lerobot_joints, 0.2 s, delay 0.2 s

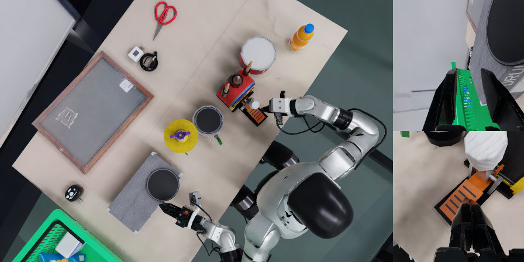R joints 8 -57 6 -29 36 35 29, 241 -153 54, 51 57 -65, 75 -66 1, 0. L joints 43 52 5 -52 37 50 2, 222 325 147, 89 41 -19, -15 -14 -98, 28. Camera 257 149 1194, 7 -6 -100, -66 -75 0
{"right_j1.pos": 8.0, "right_j2.pos": -57.3, "right_j3.pos": 5.7, "right_j4.pos": -28.9, "right_j5.pos": 36.0, "right_j6.pos": 35.1, "right_j7.pos": 29.2, "right_grip.pos": 0, "left_j1.pos": 42.9, "left_j2.pos": 52.3, "left_j3.pos": 5.4, "left_j4.pos": -51.9, "left_j5.pos": 37.0, "left_j6.pos": 50.3, "left_j7.pos": 2.2, "left_grip.pos": 34}

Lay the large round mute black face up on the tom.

{"right_j1.pos": 8.0, "right_j2.pos": -57.3, "right_j3.pos": 5.7, "right_j4.pos": -28.9, "right_j5.pos": 36.0, "right_j6.pos": 35.1, "right_j7.pos": 29.2, "right_grip.pos": 0, "left_j1.pos": 49.2, "left_j2.pos": 43.6, "left_j3.pos": -7.5, "left_j4.pos": -29.1, "left_j5.pos": 48.4, "left_j6.pos": 22.3, "left_j7.pos": 36.4, "left_grip.pos": 34}
